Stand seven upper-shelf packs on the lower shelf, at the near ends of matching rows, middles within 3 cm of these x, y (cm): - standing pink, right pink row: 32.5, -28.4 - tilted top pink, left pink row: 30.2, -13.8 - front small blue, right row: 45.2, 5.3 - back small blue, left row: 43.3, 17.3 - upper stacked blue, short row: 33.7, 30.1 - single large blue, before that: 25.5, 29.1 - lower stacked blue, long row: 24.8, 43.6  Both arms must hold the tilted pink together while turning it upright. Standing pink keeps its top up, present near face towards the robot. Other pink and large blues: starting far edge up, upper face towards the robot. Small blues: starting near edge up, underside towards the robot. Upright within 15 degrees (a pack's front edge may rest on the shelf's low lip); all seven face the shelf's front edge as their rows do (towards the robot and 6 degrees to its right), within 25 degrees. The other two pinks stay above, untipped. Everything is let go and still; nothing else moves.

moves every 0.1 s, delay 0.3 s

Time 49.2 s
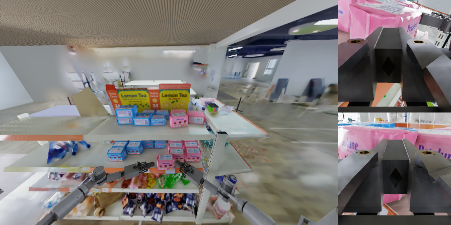C526 R509676385425504566566506575000e619644272 L462675379590515540543467416000e361642275 E500526

R503488498493497500500 L499488495492502500500
R502487496494497500500 L500488496494502500500
R501487494494497500500 L500488496494502499500
R502488495494497500500 L501487496494501499500
R502488496495497500500 L501488497494501500500
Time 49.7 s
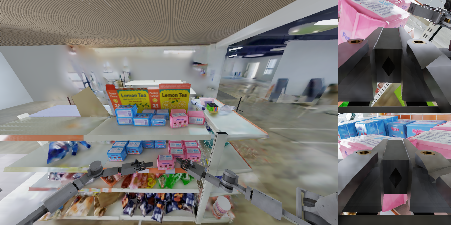C526 R510669384422513561563518576000e637635287 L461670375592521533539451422000e350637279 E500526

R502488495495497501500 L501489497496502500500
R502488494495497501500 L501488497497501500500
R502488493495497500500 L502488497496501499500
R501487493495497501500 L502488497497501499500e497497503
R501488494495497501500 L502488498496501500500
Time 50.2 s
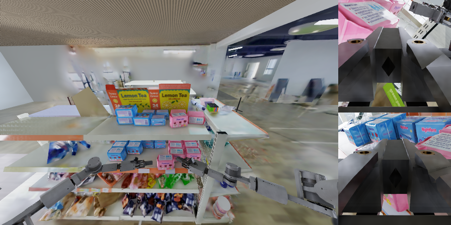C526 R510663381419518555558527577000e647624300 L462663373593523528537442427000e346634282 E500526

R501488494495497501500 L502489497496501500500
R502487494494498500500 L502488497497501500500
R502488494494499500500 L502488497497501499500
R502487494494499500500e507481513 L502487498497501499500
R502487494493499500500 L502487498497500500500
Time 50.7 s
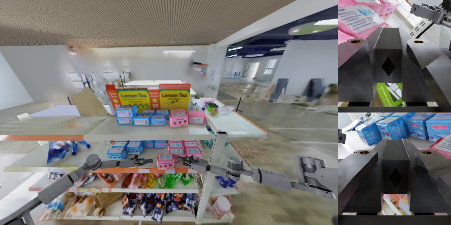C526 R511656377416522549554536576000e653613310 L463657372594524525535436431000e343631285 E500526

R502488494493500501500 L502488498497500500500
R502488495493501500500 L502488497497501500500
R502487495491502499500 L503488497498501500500
R502486496491502499500 L503488498498500500500e499498503
R502487496492501499500 L502488498498500499500
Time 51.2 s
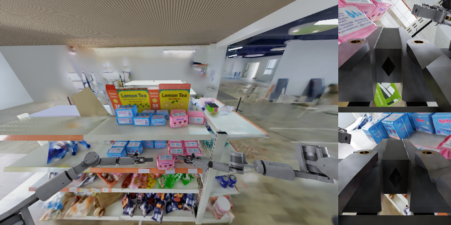C526 R512650374415528545553546571000e656602317 L464650370594525522534432435000e340629288 E500526

R503487497491503497500 L503487498498501500500
R503487498490504496500 L503487498497500500500
R503487498490504497500 L503487498
R502486498490504496500 L503488498499500500500
R503487498489504495500 L503488499498500500500
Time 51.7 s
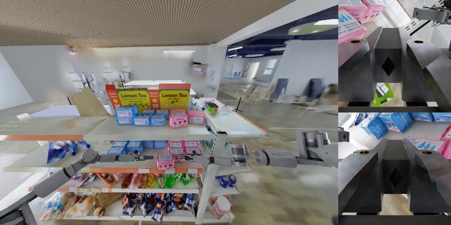C526 R513643371419539543558556559000e657588326 L466643369594526521533428439000e338627290 E500526

R503486499488504495500 L503488498
R503486500488505494500 L503487498499500501500
R502485499489504494500 L503488499
R502485499489504494500 L503488499499500500500
R502486498488504494500 L503488498
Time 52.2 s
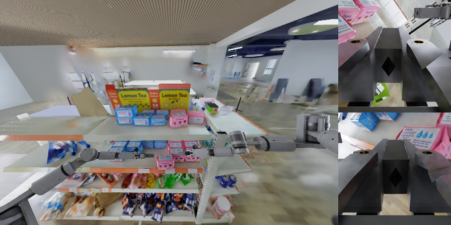C526 R518638367426555539568561541000e656572331 L470639364594527520534426442000e340626289 E500526

R502485499489503494500e486465510 L503488498499500500500
R502486498489503493500e486467508 L503488499498500500500
R502486499489502493500 L503488499
R501486498489502494500 L503488498499500501500
R502486498488503494500 L503487498
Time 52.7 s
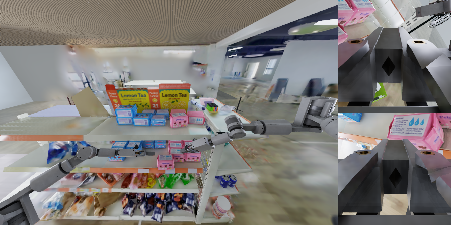C526 R520631366436571530577559523000e650556337 L472632363594527520534424444000e339624292 E500526

R503486499489502494500 L503487500499500500500
R503486500491501494500 L503488500
R502486499492501494500 L504488500498500500500
R502486499494501495500 L504487501
R503486500496500497500 L504487503499500501500
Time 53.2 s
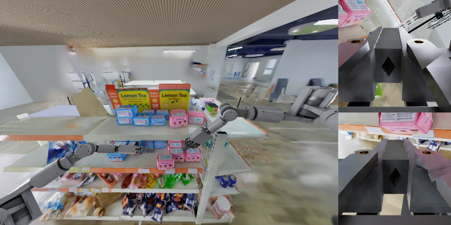C526 R522624365447583516585553508000e643547340 L473625363594528520534423446000e338621296 E500526

R503486501497500497500 L504487503498500501500
R504486502497501497500 L505487503
R504487501497500497500 L505487503499500501500
R503487501497500497500 L504487503498500501500
R503487501497500497500 L504487503e507499510
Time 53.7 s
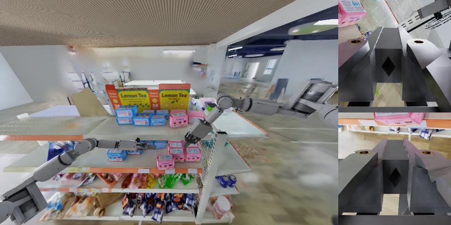C526 R523617365453588510588547503000e638542341 L476619364594530519535421449000e340619301 E500526

R503487501497500497500 L504487503499500500500e508499509
R504487502499501498500 L505487504498499500500
R504487502501500498500 L505487505498499501500
R504487503 L505488505
R504488503502500499500 L505488506499500501500
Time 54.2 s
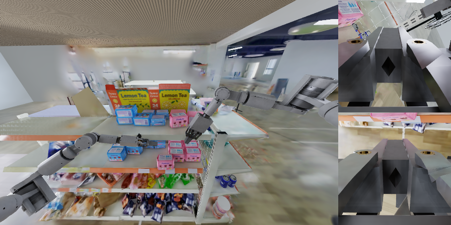C526 R525610366458590506591542501000e634538342 L478612366593532518536420453000e343617307 E500526

R504488502 L505488506498500500500
R504488502502500500500 L505487506498500500500
R504487503502500499500 L505487505
R505488503 L504488505499500501500
R504488503502500500500 L504488505498500501500
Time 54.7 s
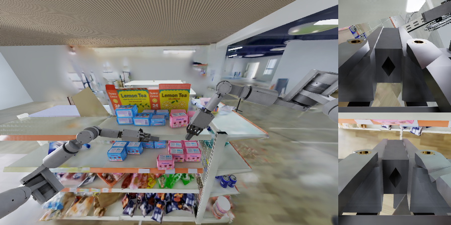C526 R524602371459591508591541502000e631533345 L478604372593533517537419455000e343612318 E500526

R504489503503500500500 L505488506
R505488503504500500500 L505488506499499501500
R505488503503500500500 L505488506498499501500
R505488504503501499500 L505488506
R504488504503501499500 L505488506498500500500
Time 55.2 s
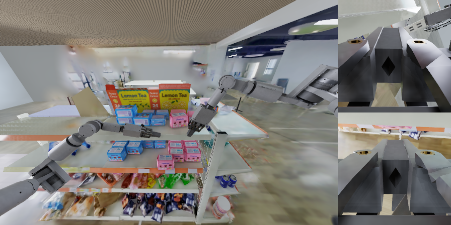C526 R526596372460591512592540504000e632529343 L480598375592535517539418458000e346607325 E500526

R504488504503500500500 L505488505
R504488503503500500500 L505488505498500501500
R504489505503500499500 L505489507
R504490507503499499500 L505489508499499501500
R505490508504499499500 L504489508
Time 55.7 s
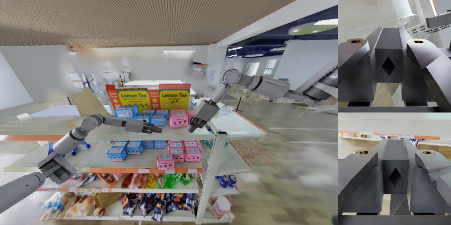C526 R529590374461590517592539506000e634526342 L483592378592537516540417461000e350603330 E500526

R505490508504500498500 L504489508500499501500
R504490508503500498500 L505490509499498502500
R504489508503500499500 L505490509e512491511
R504489508503500499500 L505489509499499501500e512492510
R504490508503500498500 L505489508
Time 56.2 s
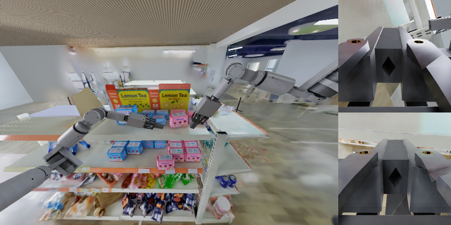C526 R532584378463590522593536508000e634522340 L485586382590539517543417464000e354598336 E500526

R503493510503499498500 L504492509500498502500
R503495513504499498500 L503495509500497503500
R503496513503500497500 L503496510501498502500
R502496513503499497500 L503496510501498502500
R502497513503499497500 L503496510501497502500
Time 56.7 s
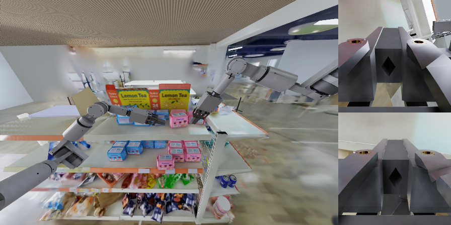C526 R534580383466590528594532511000e633520340 L487582387589542520546418467000e359593340 E500526

R503497514503500497500 L503496510501497502500
R502496513503500497500 L503496510
R502496512503499497500 L502496510500498502500
R501498513503499497500 L502498509501497502500
R501499514502500497500 L502499509502497502500
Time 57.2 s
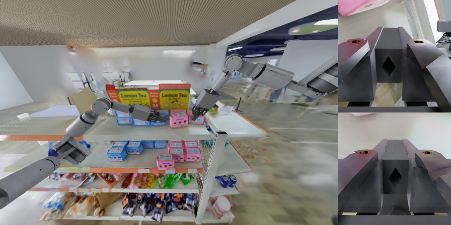C526 R535578390471590532595526514000e629518340 L489580393586545524550420468000e362589343 E500526

R501500514502499497500 L501499509501497502500
R501500514503499497500 L501500509501498502500
R501500514503500498500 L502500509502498502500
R500500514502500498500 L502500509501497503500
R501500514502500497500e490495500 L501500509501497503500
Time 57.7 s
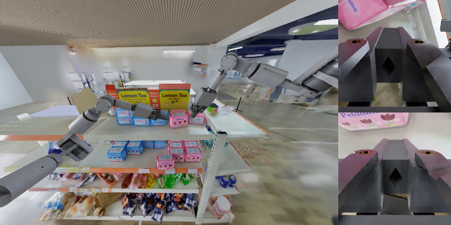C526 R536577398475590536597520516000e625517341 L490579398583547529555422469000e365585345 E500526

R501500513502499497500e491495499 L501499509502497502500
R500499513503499497500 L501500509501497502500
R500500514503500497500 L502500509501497502500
R501501514502500497500 L502499509501497502500
R501500513502500497500 L501500509501498502500
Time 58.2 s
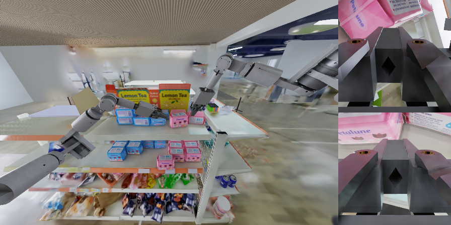C526 R537577405480590540597514518000e621516341 L490580403579550535560426471000e368583347 E500526

R501500511502500498500 L501500508501498502500
R501500510502500498500 L501500507501498502500
R500500510502499498500 L501500506501498501500
R500500509502499498500 L501500505501498501500
R501500508 L501500505
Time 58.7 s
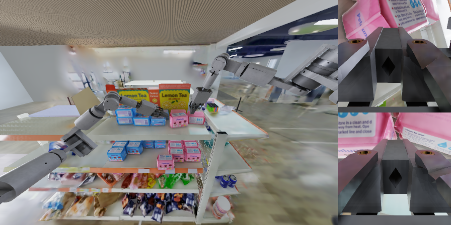C526 R537577412484589543598509518000e617516342 L491580407576552539564428472000e370580348 E500526

R500500507501500499500 L501500505501499501500
R500500506 L501500504
R500500504501500499500 L500500502500499501500
R500500504 L500500503
R500500504501500499500 L501500503500499501500
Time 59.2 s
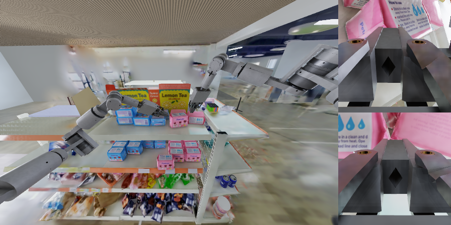C526 R537577416486588545598506519000e614516342 L492580410573553542566430473000e372579349 E500526

R501500504 L501500503
R501500504501500499500 L500500503501499501500
R500500504 L500499503
R500500504 L501500502
R500500503501500499500 L501500501
